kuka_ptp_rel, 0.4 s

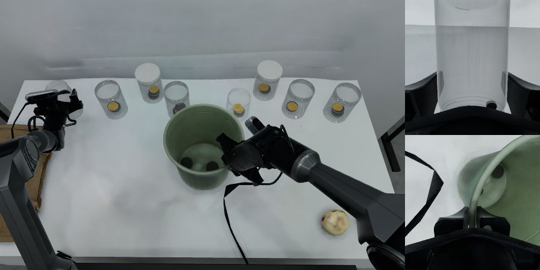R joints 34 99 -69 2 46 84, 297 -56 189, 24 23 -94, 69 65 33, 10. L joints 21 144 -84 14 -41 -6, 586 497 98, 94 21 -26, -21 98 1, 75. Camera 0 0 864, 49 2 -87, 2 -100 -2

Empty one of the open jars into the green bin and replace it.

R: GRIP(0.0)
L: PTP_REL {A1 0.03, A2 -0.15, A3 0.00, A4 0.13, A5 0.17, A6 -0.06}
L: GRIP(34.1)
